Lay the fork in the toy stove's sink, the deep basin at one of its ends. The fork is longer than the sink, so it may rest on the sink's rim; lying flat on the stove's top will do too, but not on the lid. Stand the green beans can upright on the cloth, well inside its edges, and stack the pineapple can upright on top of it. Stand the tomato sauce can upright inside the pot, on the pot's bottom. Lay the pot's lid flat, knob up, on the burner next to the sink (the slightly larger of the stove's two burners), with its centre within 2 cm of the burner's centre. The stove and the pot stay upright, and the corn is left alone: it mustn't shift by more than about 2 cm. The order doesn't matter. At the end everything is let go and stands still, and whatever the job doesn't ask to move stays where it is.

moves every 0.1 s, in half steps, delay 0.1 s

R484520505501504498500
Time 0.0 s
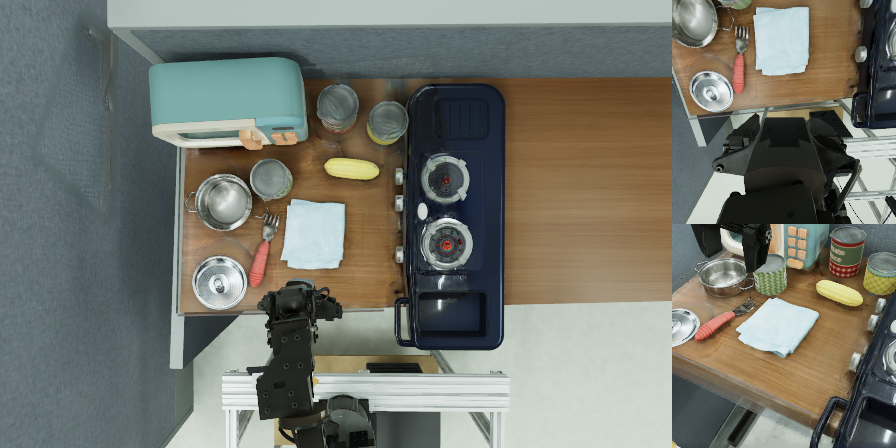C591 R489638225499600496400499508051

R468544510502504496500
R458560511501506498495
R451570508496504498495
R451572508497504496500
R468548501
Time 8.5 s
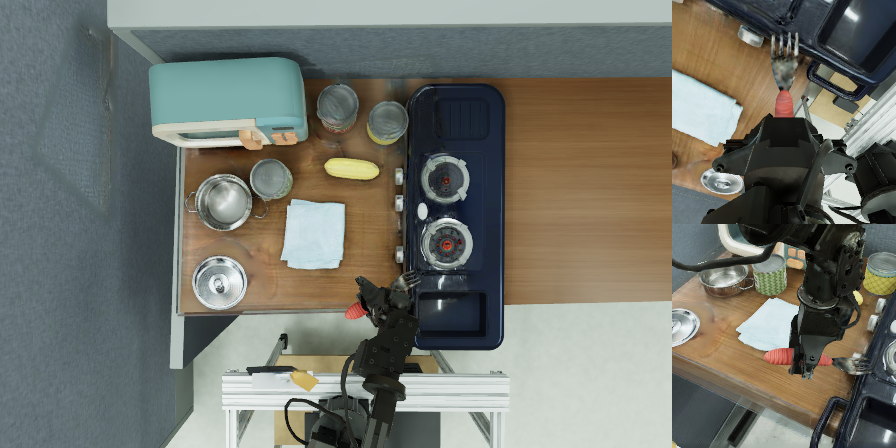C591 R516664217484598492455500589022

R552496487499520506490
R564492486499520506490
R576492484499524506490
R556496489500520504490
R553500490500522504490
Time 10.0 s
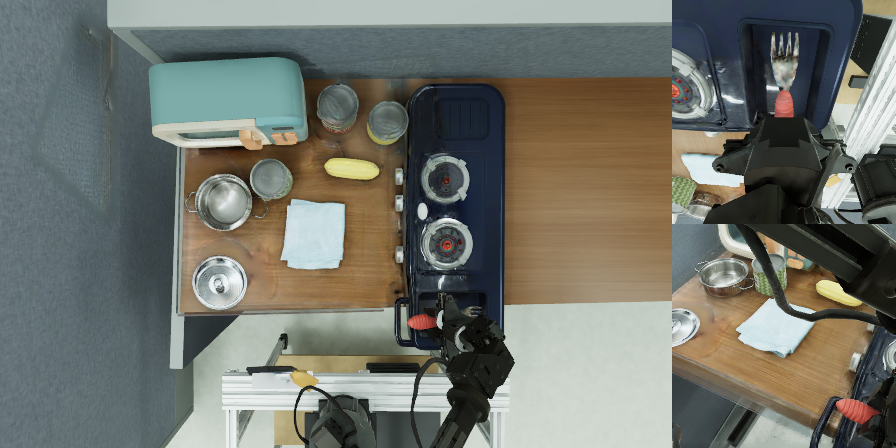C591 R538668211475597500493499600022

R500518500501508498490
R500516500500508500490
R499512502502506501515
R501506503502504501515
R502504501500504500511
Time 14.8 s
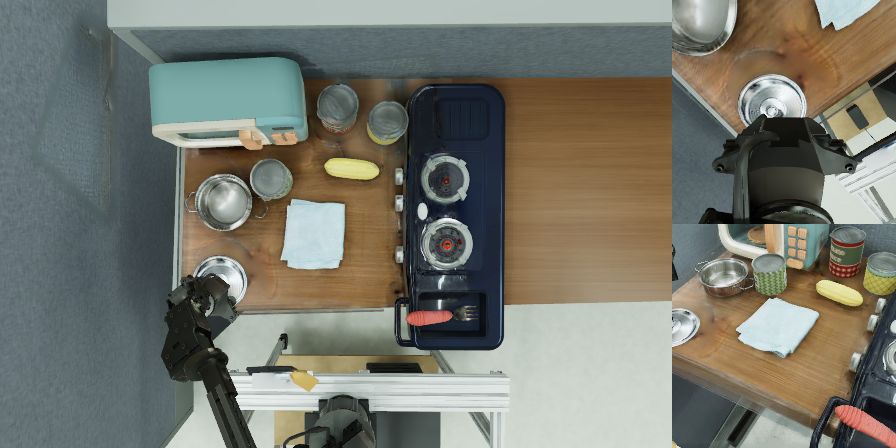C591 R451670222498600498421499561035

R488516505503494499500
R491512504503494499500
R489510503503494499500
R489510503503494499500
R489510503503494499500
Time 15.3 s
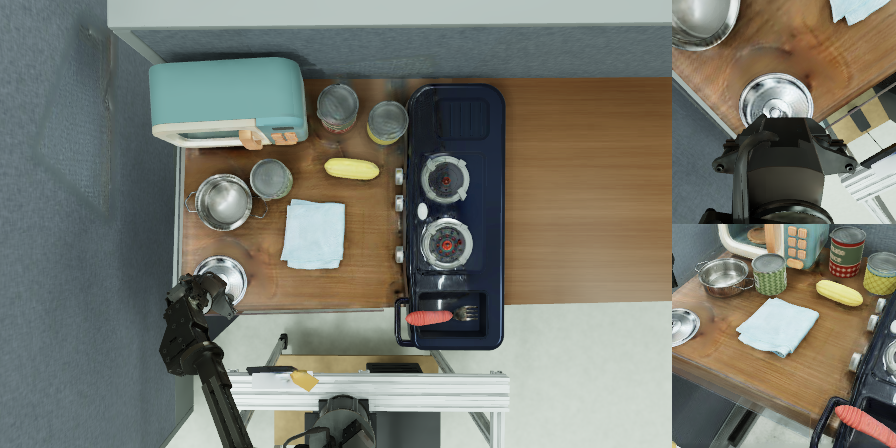C591 R450674222499600498420500560035

R493506505504494500500
R493500505504494500500
R494498503
R494496503
R495496504
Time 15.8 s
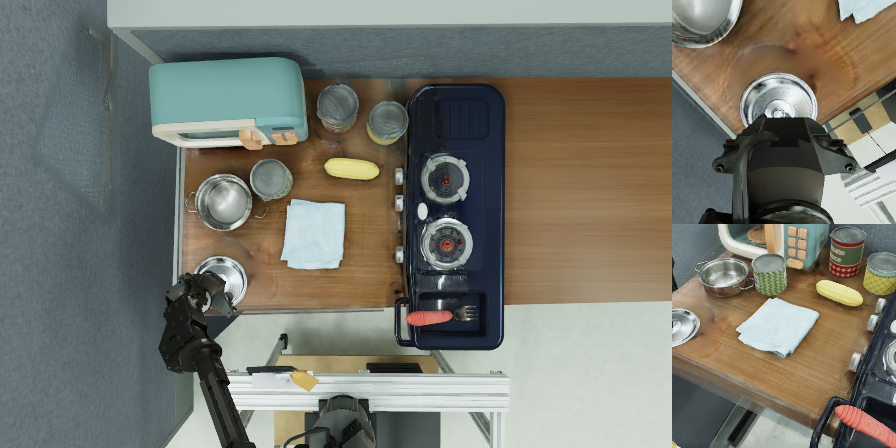C591 R449676223498600499420500559035

R495496504
R497498501
hold
hold
hold
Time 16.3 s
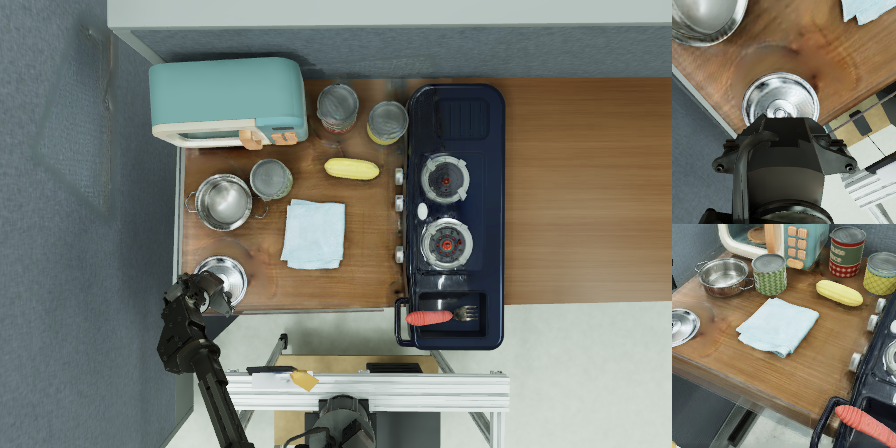C591 R449675223499600500419499558035

R499510502
R500520500
R500522500
R501518498
R502516496
R502516496
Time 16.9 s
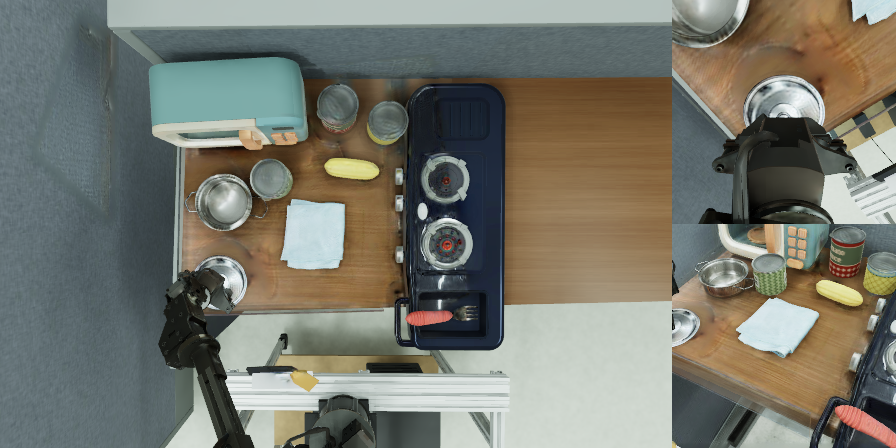C591 R448679224498600501419498558035

R504518497
R504516497
R502512496
R503508495498500499473
R505504496498500499473
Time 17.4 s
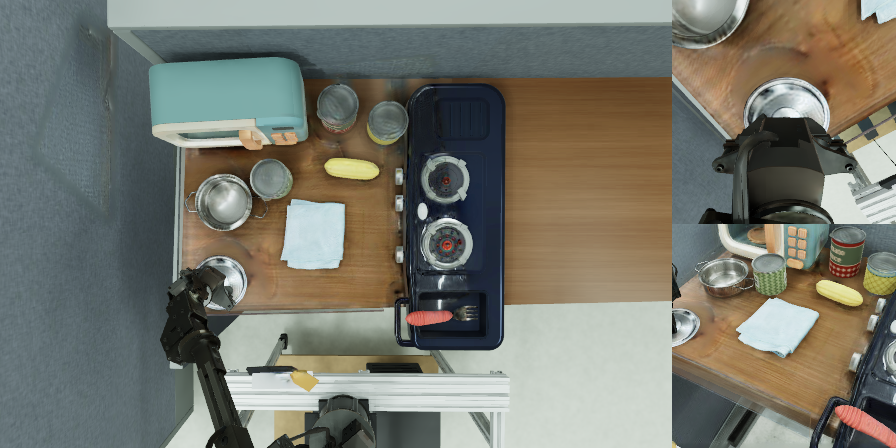C591 R448681224498600501419498558025

R505504496498500499484
R505504496498500499493
R505504496498500499493
R505504496498500499493
R502502496
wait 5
R503480499
R503458499
R527450505
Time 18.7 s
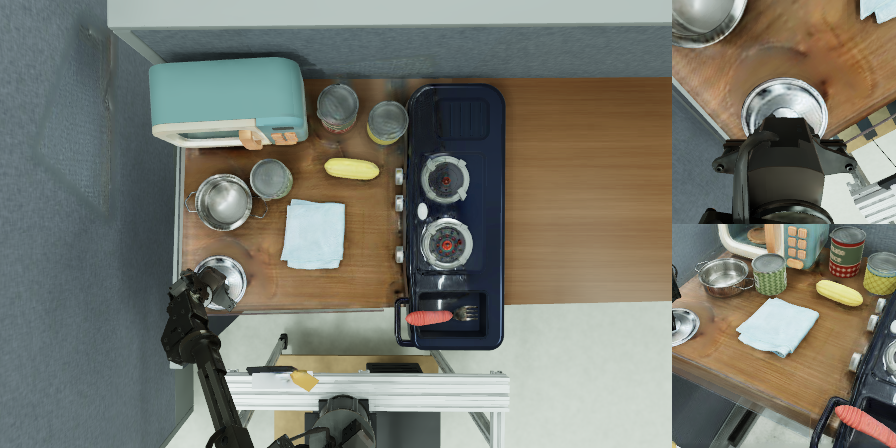C591 R449680223500600499418500558017

R549448515
R548460512
R557472517502506501490
R566478517
R576480520
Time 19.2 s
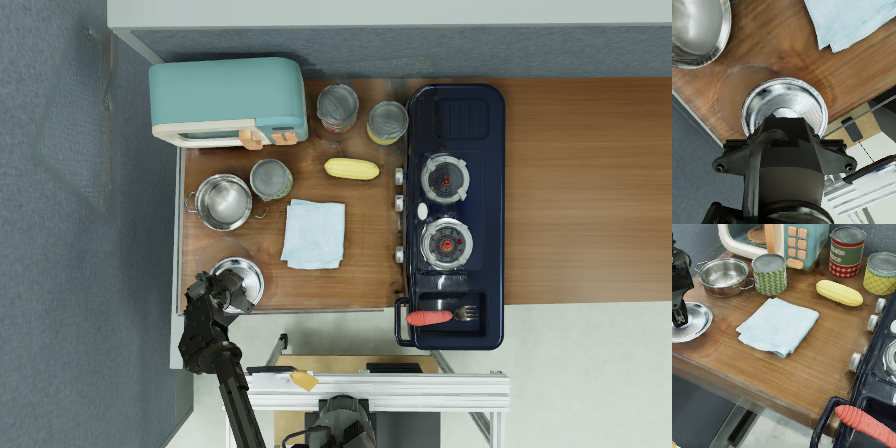C591 R461673225499600500416499555017

R577480521502506501490
R578480519502506501490
R577480518502506501490
R576480520502506501490
R577480518502508501490
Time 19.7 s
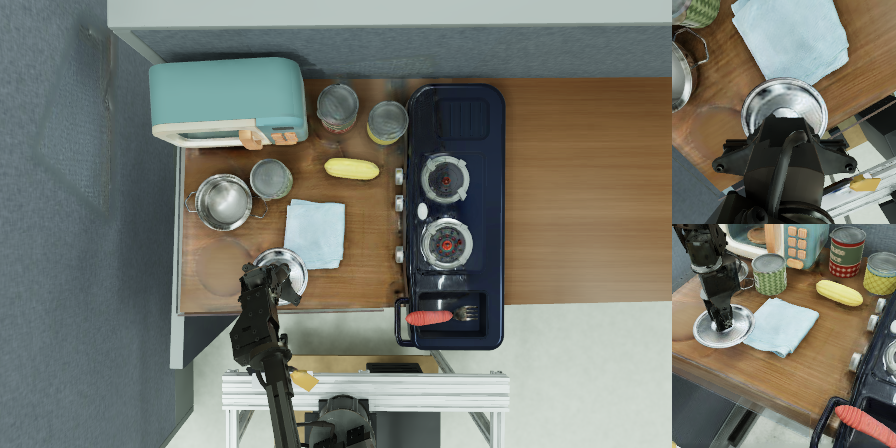C591 R479670229500600501416500554017

R577480516502508501490
R577480516501508503490
R577480516501508503490
R577482516502510501490
R576480520502510501490
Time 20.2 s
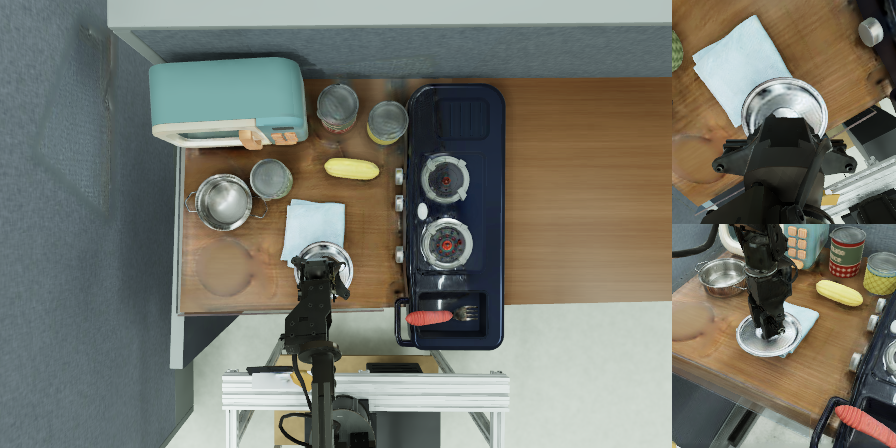C591 R496669231501600500417501555017

R576478520504508502490
R576478522504508500490
R577478521502508501490
R579480522502506501490
R580480520504508500490
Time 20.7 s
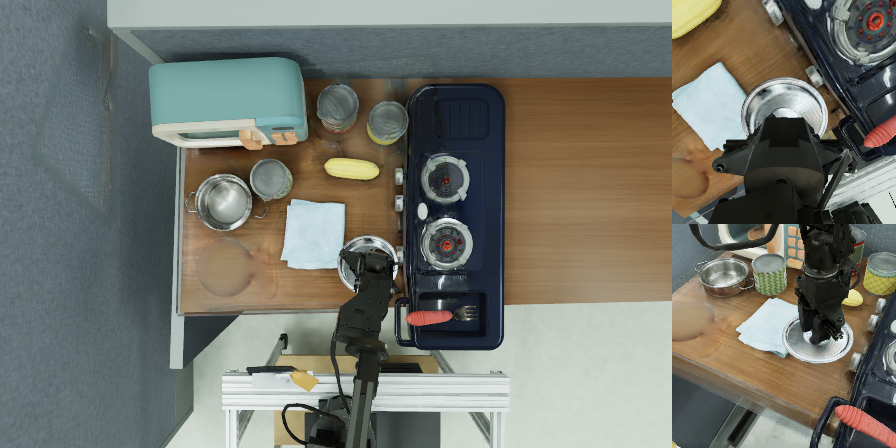C591 R516665234501600500417501556017

R578480519504508502490
R578480519502506501490
R580482520503506499490
R577484518503504499490
R568484516502502501490
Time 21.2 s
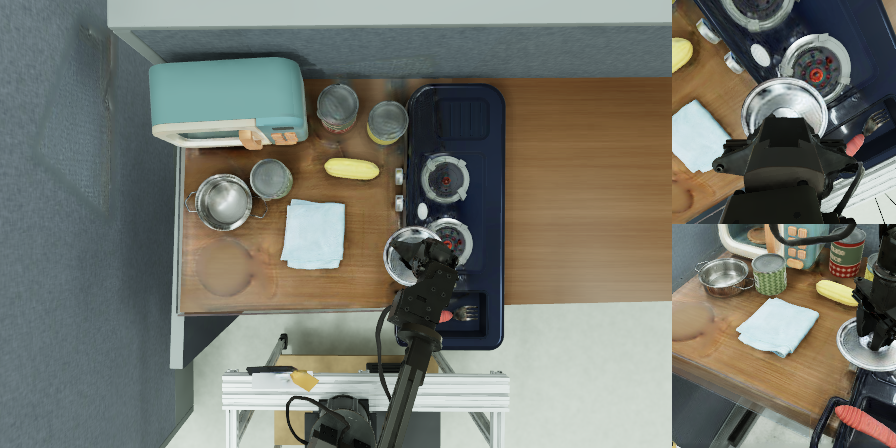C591 R534662238501600501418500558017

R559486513
R546488511503502499490
R536488510
R526496507502500501490
R520502506
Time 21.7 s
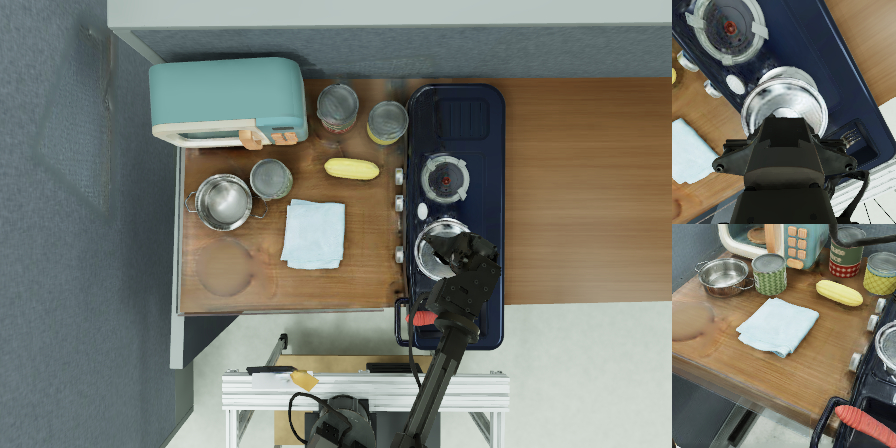C591 R543662239501600501417500556017

R515506506
R514504508
R516502508
R517502511
R515502510505500498490
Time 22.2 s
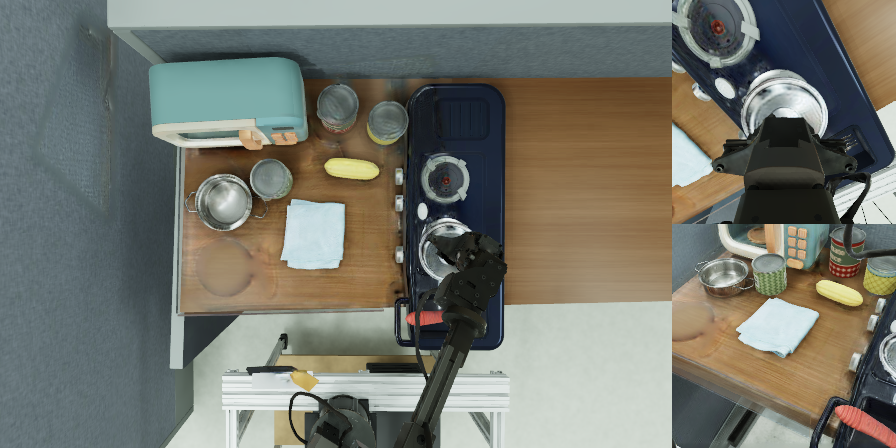C591 R545665239500600498417501556017

R511496508
R509490509
R506490510
R506490510
R506490510
